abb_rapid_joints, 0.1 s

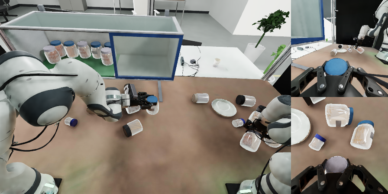R joints -10 -10 -18 -171 -52 167 62, 310 -657 74, 8 -20 -98, -65 -75 9, 73. L joints -70 34 31 -120 -142 114 145, 481 -33 176, 24 -96 -16, -97 -25 6, 70. Camera -144 34 822, 71 -1 -71, 2 -100 3
T_ROB_R: MoveAbsJ [-10.3,-9.6,-18.3,-170.7,-52.0,167.1,61.7], vmax, fine, tool0;
T_ROB_R: g_MoveTo 72.6;
T_ROB_L: MoveAbsJ [-70.3,34.3,31.5,-120.3,-142.2,114.1,144.9], vmax, fine, tool0;
T_ROB_L: g_MoveTo 70.5;

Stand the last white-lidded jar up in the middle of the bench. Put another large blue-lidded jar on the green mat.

T_ROB_R: MoveAbsJ [-16.2,-15.8,-11.2,-173.4,-67.3,168.4,77.7], vmax, fine, tool0;
T_ROB_R: g_MoveTo 62.2;
T_ROB_L: MoveAbsJ [-68.7,28.1,32.6,-127.5,-142.3,108.1,145.2], vmax, fine, tool0;
T_ROB_L: g_MoveTo 60.2;
